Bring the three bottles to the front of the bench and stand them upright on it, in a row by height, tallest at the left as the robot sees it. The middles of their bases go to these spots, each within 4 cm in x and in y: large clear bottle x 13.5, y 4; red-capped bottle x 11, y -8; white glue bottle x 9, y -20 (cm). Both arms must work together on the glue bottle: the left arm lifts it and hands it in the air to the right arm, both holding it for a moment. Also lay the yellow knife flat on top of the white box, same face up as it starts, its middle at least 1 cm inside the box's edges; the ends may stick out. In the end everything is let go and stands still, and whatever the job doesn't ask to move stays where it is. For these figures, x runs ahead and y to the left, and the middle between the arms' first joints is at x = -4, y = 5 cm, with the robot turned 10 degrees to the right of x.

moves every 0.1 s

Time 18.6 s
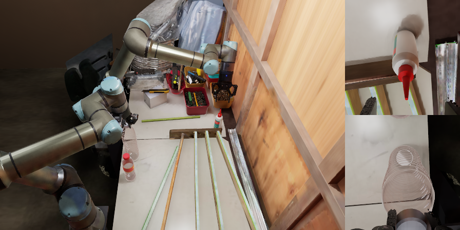C545 R446716441502596526400500506029 L571731500494588453599500488067

hold
hold
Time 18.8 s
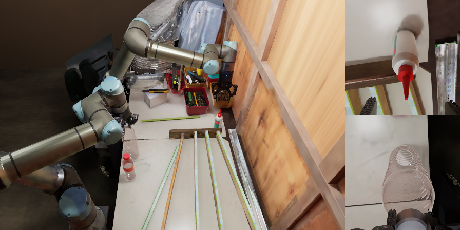C545 R446716441502597526400500506029 L571731500494588453599500488067

hold
L499509493
L497517486
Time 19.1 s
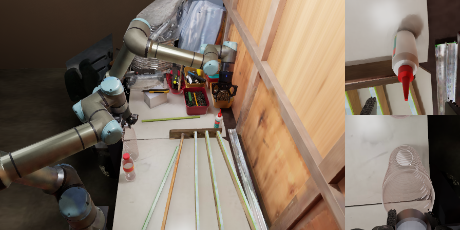C545 R446716441502597526400500506029 L571732499494588453599500488067

L496531482500500500493
L497538484500500500493
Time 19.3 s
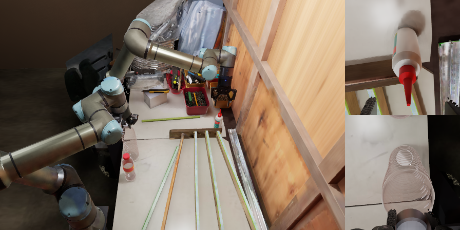C545 R446716441502597526400500506029 L570738496494588453599500488064

L498540489500500500489
L499536493
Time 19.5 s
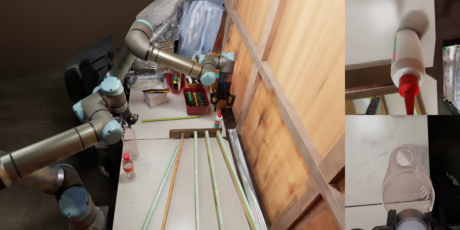C545 R446716441502597526400500506029 L570745495494588453599500488058

L499527497500500500494
L499521498
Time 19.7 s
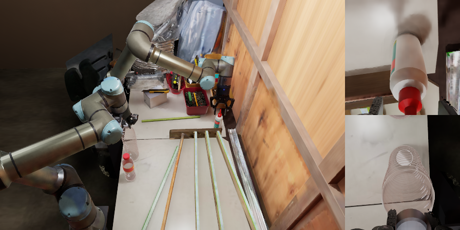C545 R446716441502597526400500506029 L570750494494588453599500488055

L499510499500500500460
L500504499500500500460
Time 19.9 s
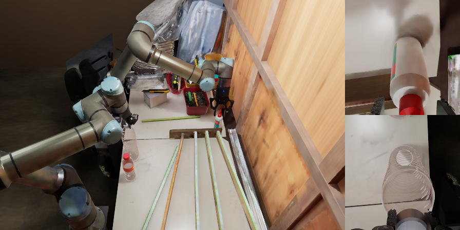C545 R446716441502597526400500506029 L570752494494588453599500488045

L500499499500500500460
L500499499500500500463
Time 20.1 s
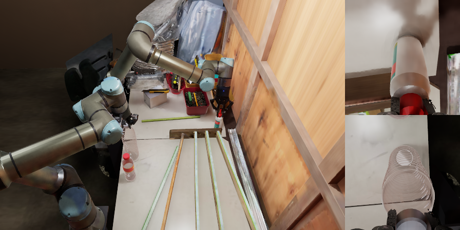C545 R446716441502597526400500506029 L570752494495588453599499488023

L499499500500500501477
L500499500500500501477
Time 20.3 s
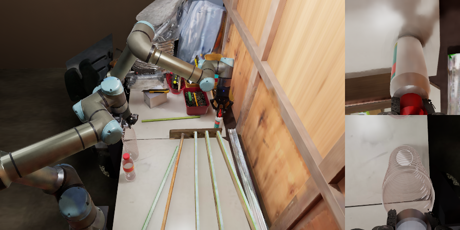C545 R446716441502597526400500506029 L569752494494588453599500488023

L500499500500500500477
hold
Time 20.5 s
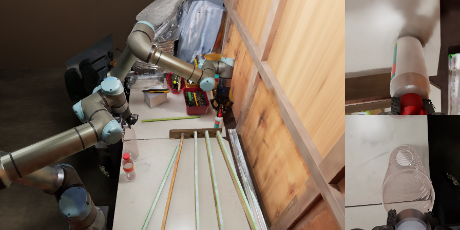C545 R446716441502597526400500506029 L570752494494588453599500488023

hold
hold
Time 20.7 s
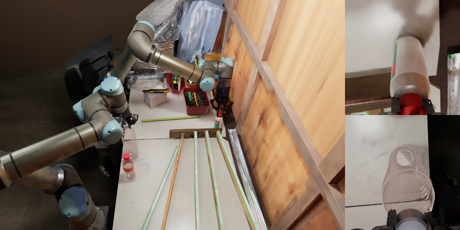C545 R446716441502597526400500506029 L570752494494588453599500488023

hold
R500500500500500500533 L499485500
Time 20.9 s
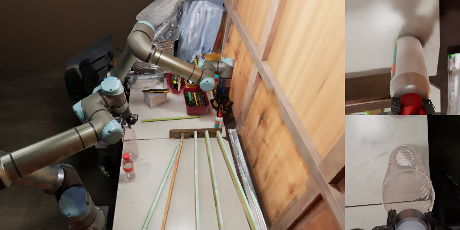C545 R446716441502597526400500506029 L569752494494588453599500488023

R500500500500500500533 L498471499
R500501500500500500533 L498451498
